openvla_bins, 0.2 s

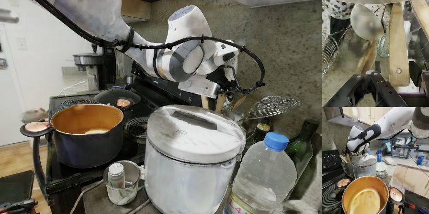R 238 -39 584, 55 55 63, -59 -27 76, 48. Camera 439, 9 -92 -39

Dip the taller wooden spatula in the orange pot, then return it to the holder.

126 127 127 129 128 129 22
